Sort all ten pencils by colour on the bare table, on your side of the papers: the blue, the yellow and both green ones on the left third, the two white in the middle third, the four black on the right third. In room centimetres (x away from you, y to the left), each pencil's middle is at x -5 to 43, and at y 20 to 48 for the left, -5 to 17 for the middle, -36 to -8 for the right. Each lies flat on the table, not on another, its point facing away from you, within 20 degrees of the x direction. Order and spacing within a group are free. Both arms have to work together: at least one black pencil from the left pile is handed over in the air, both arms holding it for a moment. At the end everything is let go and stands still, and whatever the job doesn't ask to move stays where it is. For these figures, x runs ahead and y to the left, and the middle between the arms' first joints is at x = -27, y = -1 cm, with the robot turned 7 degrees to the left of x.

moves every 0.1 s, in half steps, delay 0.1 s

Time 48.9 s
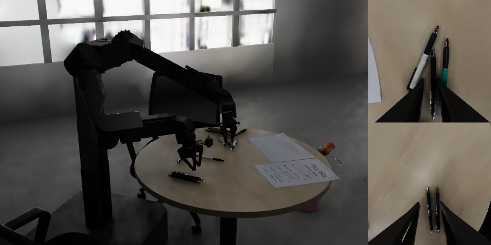C520 R514684626529594484454499411041e431632609 L557696722505594467401500485027e510623793

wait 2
L502500502500500500473
L500500502500500500473
L502500502500500500486
L500500502500500500492
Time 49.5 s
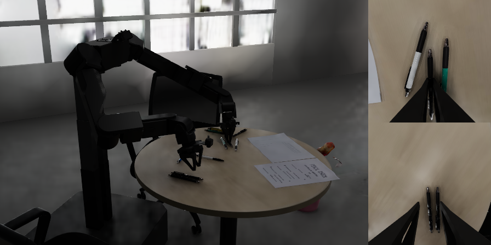C520 R514684626529594484454499411041e431632609 L557696722505594466401500486009e510623793

L502498502500500500492
L500498502500500500492
L502498502
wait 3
R503490517507502495507 L500476498500500500506
R509482534516506490507 L500452498
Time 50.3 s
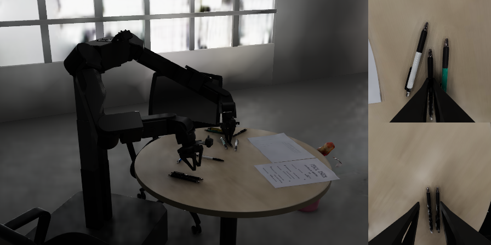C520 R514684626530594485453501412044e431633609 L556696722504594467401499485009e510623794

R514476551523508485500 L496438489495492507500
R514482563527508484500 L495432483494484513500
R517488586529506486500 L483440465492482515500
R521484597527504486500 L469446451489482517500
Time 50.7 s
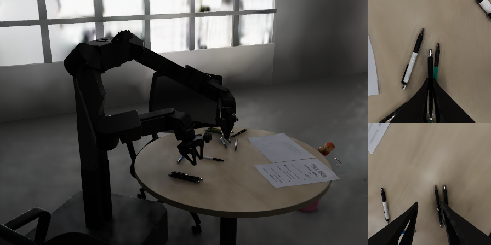C520 R516679633538592495447518417048e430636611 L553688719498594467404489475009e509623795

R521482586522502487500 L466458450490488515500
R517484584520502489500 L456474446490490515500
R517488584520504489500 L445482437489488518500
R521486595522504487500 L437478423489490518500
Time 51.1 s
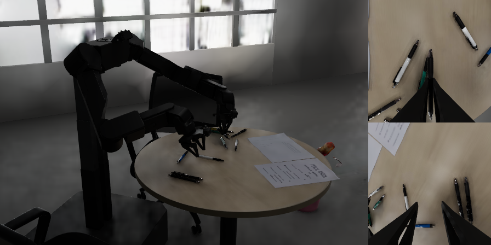C520 R520675646546589504445531422048e432641617 L546683712492592462410477463009e508625795

R513492571515500492500 L456480444490496511500
R511492569515502492500 L461480451488494510500
R513490571518506489500 L465482456487484516500
R517492586522504487500 L458484449487488518500
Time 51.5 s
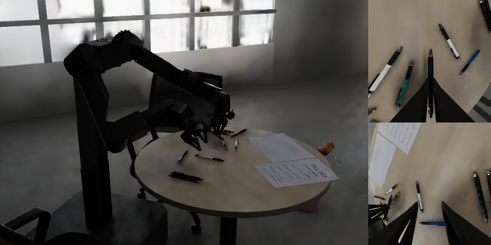C520 R523672657552585509445542428048e435647624 L539681704487589456417466456009e507630793

R518494592525504486500 L452480444485488520500
R518496580527508484500 L456476444482480523500
R517504574529508482500 L461478453478478525500
R516510567529508480500 L465480456476478522500e484526497
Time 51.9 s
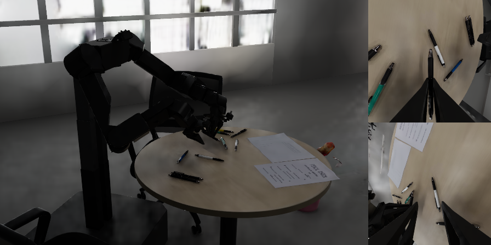C520 R527670670563575518448559438048e434656636 L532679696480582446430449449009e504635791

R512516551525508486500 L471480465478478523500e482526501
R509520542520506491500 L476478472478480521500
R511520532512504498500 L482482475479482517500
R510526526508502503500 L480484474484488512500
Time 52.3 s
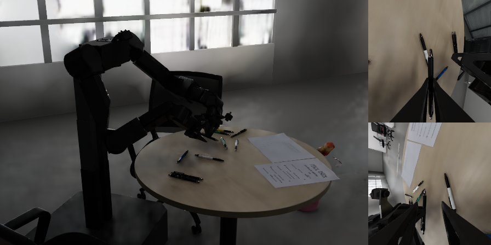C520 R530671677571566524453570447048e431664646 L528678692479571433448434446009e500640792

R509528520506502503500 L483480477489494506500
R507526519506502503500e501512531 L487478478491500503500
R505526521505500505500 L489480480
R505524521505500505500 L489480482
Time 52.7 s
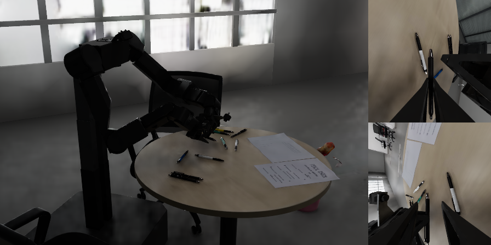C520 R532673679571566525453571448048e431665649 L526677690479568430451431447009e499643792

R506522515 L489478482
R505522517 L489480482
R505520517 L493484483
R503520517 L494486485
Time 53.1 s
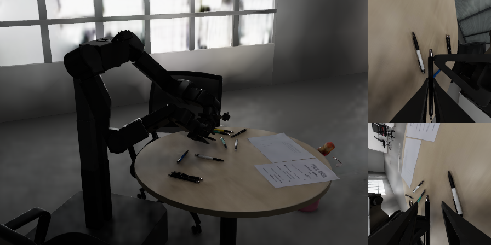C520 R533675680571566525452570447048e432665650 L525675688479568430451430447009e498643791

R500516514 L496486487
R498514514 L498488489
R498512512 L498488489
R498512512 L498488489
R498512512 L497488491
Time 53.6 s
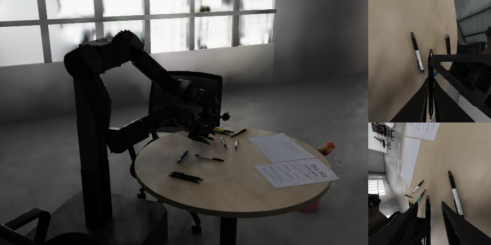C520 R533676681571566525452571448048e432665651 L525675688479567429451430448009e498643791

R498510510 L499492494
R499506504 L500494498
hold
hold
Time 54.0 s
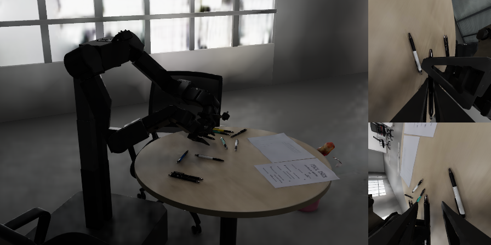C520 R533677682570567526451571449048e432666652 L524674687479567429451429449009e498643791

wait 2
R500502500500500500460
R500502500500500500460
R500500500500500500467
R498502498500500502488
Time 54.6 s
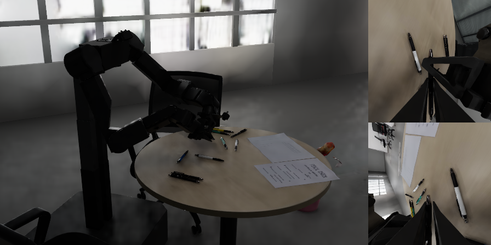C520 R533676683571566526453571449009e432666653 L524674687478567429451429449009e498643791

R499504496498500502492
R499502496498502502492
R499502496498502500492
R499502496
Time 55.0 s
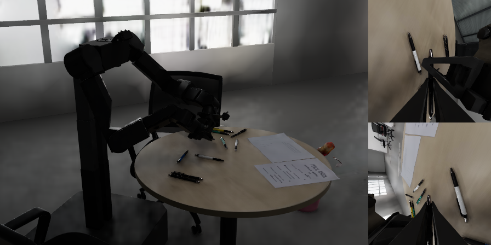C520 R533676683570566526452571449009e432666653 L524674687478567429451429449009e498643791

R499502496
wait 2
R498502498500500500506 L502500500502500500514
L502500500500500500511
L502500500500500498507
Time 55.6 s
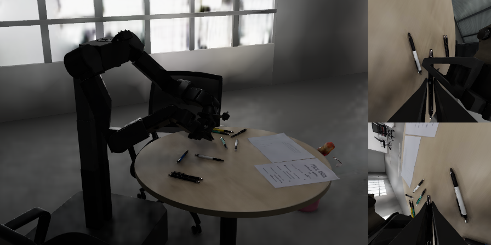C520 R533676682571566525452571449009e432666653 L524675687479567429452429448019e498643791

hold
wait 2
R492510487 L509486509
R486518473 L519474519
R480522458495498505500 L534476530
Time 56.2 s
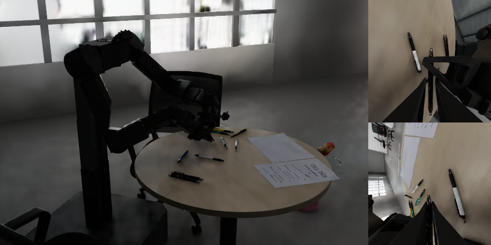C520 R532678680571566525452571448009e431666651 L524672687478566429451429449019e499642791

R482514450492496509500 L546490544
R490502446486494510500 L544516554509502495519
R498494447482492511500 L544528554518510491519
R500492449482492511500 L546532552523516483511
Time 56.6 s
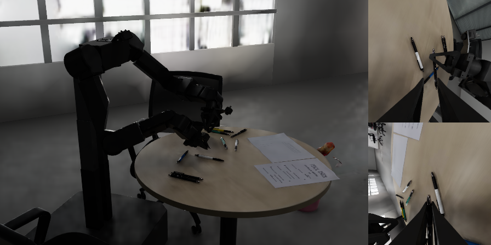C520 R527683671563574524448562442009e428664643 L530670693476568431444432452036e501638794

R498496447480494509500 L546536552524518478500
R494500446480492511500 L542542555524520478500
R494500448482492513500 L541542557524520478500
R499494443480494511500 L544540556522520477500
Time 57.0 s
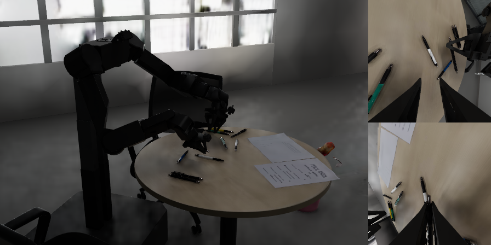C520 R525684662554582518447550432009e430657633 L536674700479580444424450457037e505632794

R499496445480492509500 L542538555522520475500
R496498447480492509500 L544540556520518475500
R493500444480494511500 L540538555518520475500e517462511
R497498445480492511500 L542540555516518474500e515466510
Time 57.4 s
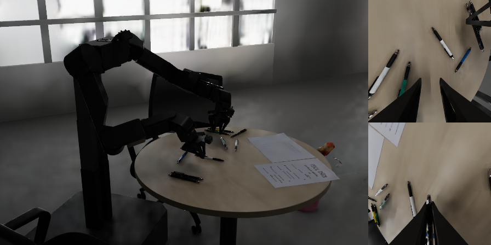C520 R522686652546588510446536424009e431651625 L541679706486588456410470469037e508627794

R499496445478492509500 L543540560517520472500
R497498443478494509500e506472475 L536544552514520474500
R494500446480492511500 L529548547512520474500
R495506453482494511500 L522542538509514479500
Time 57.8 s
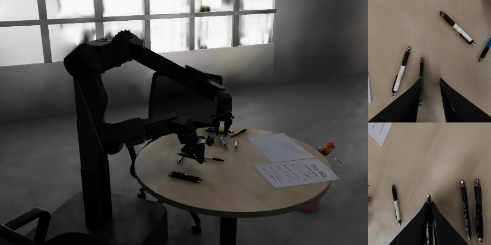C520 R520688642538592500449522417009e432645620 L547686712498593463401493487037e510623795

R497504453478494509500 L519538535508508485500
R500506464480492509500 L516534529506502491500
R500508472480492509500 L510532526506498499500
R505508479483494507500 L508532526506496501500
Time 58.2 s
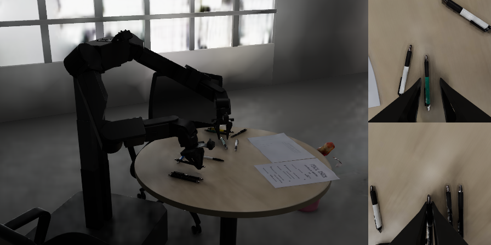C520 R518691636532594489452506412009e433642617 L549690714503593464400500492037e510623795

R505508485487496506500 L505532521506496501500
R506506489494498501500 L501530516
R509504495 L499532516
R508504499 L498532514
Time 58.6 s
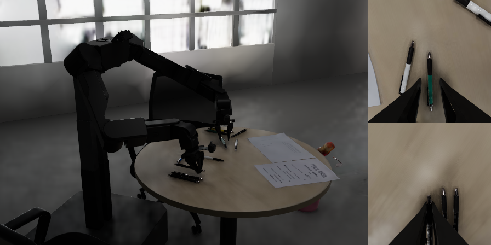C520 R518693634530594485455500411009e434641617 L551691716505593464400501490037e510623795

R506506499 L494530511
R505510505 L492530509
R505512507 L491530509
R505508507 L491532507
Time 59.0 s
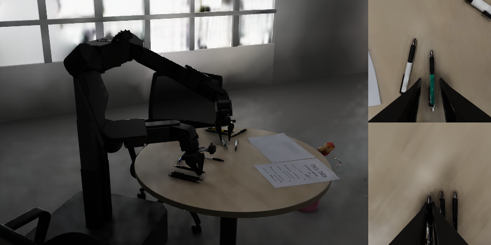C520 R518695632530594483454499411009e434641617 L551692716505593464401502490037e510623795

R507500509 L489532506
R508496511 L489530506
R508496511 L487526506
R508496511 L489526506
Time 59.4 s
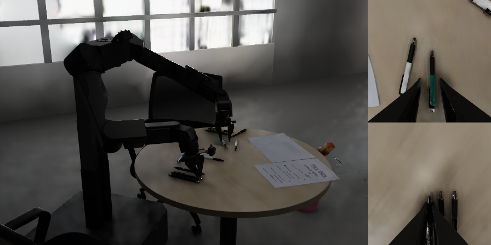C520 R518696632529594483454498411009e433642617 L551693716505593465401502490037e510623794

R508496511 L489524506
R508496511500500500514 L489524506
R508496511500500500514 L491520505
R507496509500498498510 L496510501
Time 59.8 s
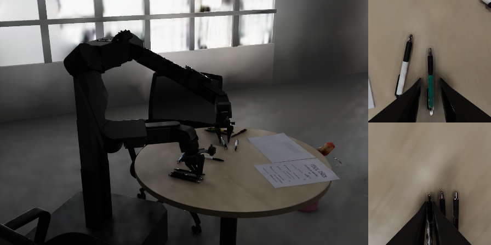C520 R518696633530594484454500411021e434642618 L550696717504594466400501490037e509624794

R504496501
hold
hold
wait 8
L500500500500500500463
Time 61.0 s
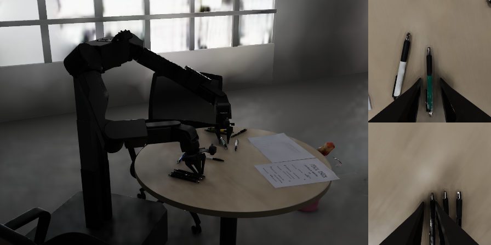C520 R519696634530594484454500411022e434642618 L550696717504594466400500490037e509624794

L500500500500500500463
L500500500500500500478
L500500500500500500492
L500500500500500500492
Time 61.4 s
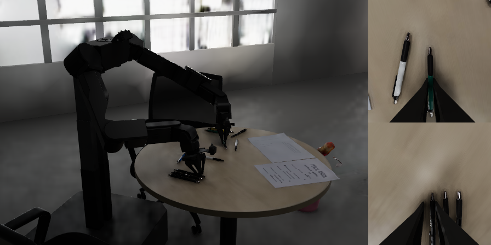C520 R519696634530594484454500411022e434641618 L550696717504594466400500490009e509624794

L500500500500500500492
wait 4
R500476500 L500472500500500500506
R500454500 L500442500
R504444499 L502430514496490499500
R501452494 L511428532495478495500
R495472493498500500520 L509448556497468495500
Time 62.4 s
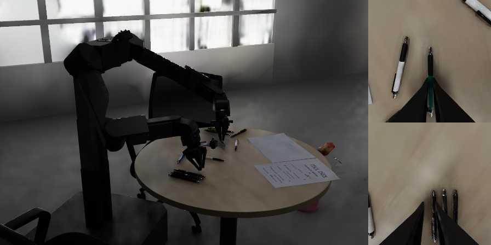C520 R520687634530594485454501411022e436639616 L549688718506594468402500482009e508624799

R495482495498498502520 L494470560496464497500
R495486495498498502511e505478485 L476492559498466502500
R495488491e503476484 L478492559498466500500
R495492491 L488486559496464497500
